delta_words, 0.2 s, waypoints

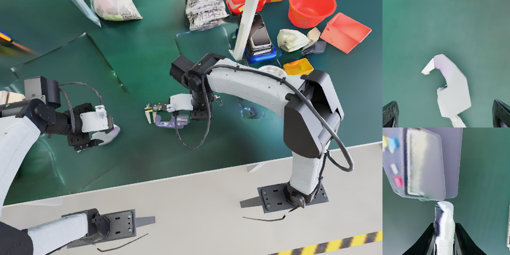R 7 629 310, -7 100 1, -6 -2 100, 18. L -314 586 245, 21 94 28, 21 24 -95, 81. Camera 700, -3 92 39, 100 3 0

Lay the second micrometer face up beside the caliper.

R down 34 away 5 ccw 7 tipright 4 close 18 L left 27 down 21 tipnear 15 ccw 14 tipleft 8 open 1
